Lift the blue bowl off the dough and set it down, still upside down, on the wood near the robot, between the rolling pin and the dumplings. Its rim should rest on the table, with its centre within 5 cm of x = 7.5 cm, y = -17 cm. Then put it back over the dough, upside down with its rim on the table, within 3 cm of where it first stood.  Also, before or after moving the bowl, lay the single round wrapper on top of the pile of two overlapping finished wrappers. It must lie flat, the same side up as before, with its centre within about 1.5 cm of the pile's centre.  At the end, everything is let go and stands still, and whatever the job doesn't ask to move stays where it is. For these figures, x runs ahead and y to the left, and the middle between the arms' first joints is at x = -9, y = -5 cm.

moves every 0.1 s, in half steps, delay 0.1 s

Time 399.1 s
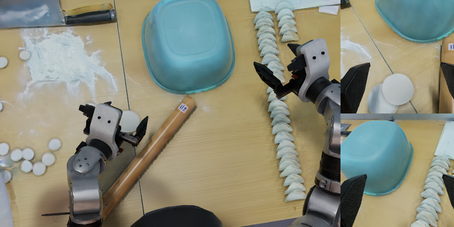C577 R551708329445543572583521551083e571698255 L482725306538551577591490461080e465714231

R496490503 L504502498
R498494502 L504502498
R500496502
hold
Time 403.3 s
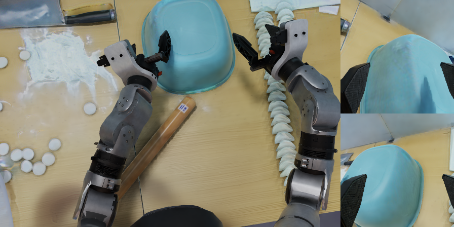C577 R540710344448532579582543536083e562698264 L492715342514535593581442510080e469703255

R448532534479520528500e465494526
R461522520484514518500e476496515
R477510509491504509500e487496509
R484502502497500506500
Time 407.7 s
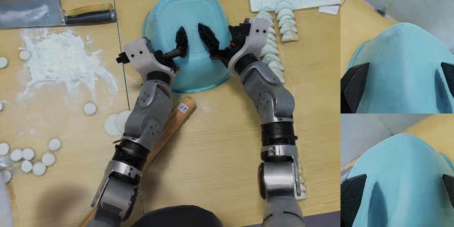C577 R525721350455533583579559520083e551700267 L500720346511533594581442511081e478699259

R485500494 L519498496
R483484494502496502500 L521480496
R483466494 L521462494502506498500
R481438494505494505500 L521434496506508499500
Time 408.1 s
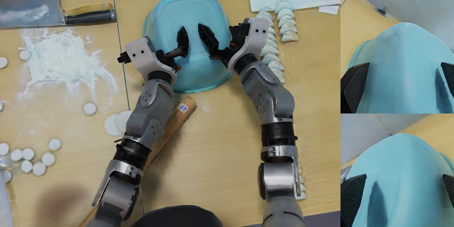C577 R525720349456535583580557519084e551700267 L500719346510535593582443512081e478699260

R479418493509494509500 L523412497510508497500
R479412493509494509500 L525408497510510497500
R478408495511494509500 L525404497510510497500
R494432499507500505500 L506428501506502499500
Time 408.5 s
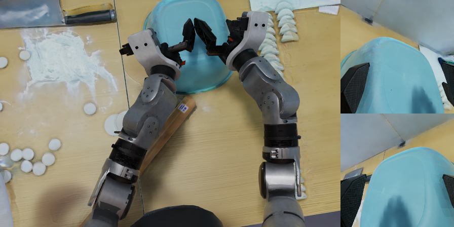C577 R522710348452533582578558523083e552700268 L504706345515530594582443506081e477698260

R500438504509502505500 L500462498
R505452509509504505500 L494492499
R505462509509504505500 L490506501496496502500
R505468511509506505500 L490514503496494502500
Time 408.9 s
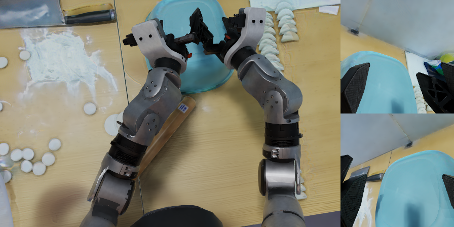C577 R520705347450533580578558525082e551699268 L507696345518526595581442501081e477696262

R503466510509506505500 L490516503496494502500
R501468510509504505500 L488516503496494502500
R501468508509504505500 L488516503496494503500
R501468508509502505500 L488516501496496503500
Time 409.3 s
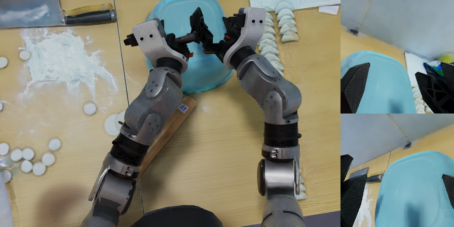C577 R520705347452533581578558523082e551699268 L507696346517526595581441501081e477696262

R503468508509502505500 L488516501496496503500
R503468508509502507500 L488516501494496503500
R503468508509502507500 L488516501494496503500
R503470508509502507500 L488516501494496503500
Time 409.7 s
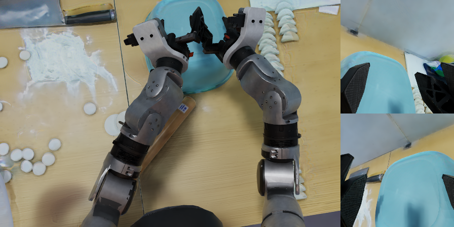C577 R520704347452533581578558523082e551699268 L507696346517525595581441501081e477696262

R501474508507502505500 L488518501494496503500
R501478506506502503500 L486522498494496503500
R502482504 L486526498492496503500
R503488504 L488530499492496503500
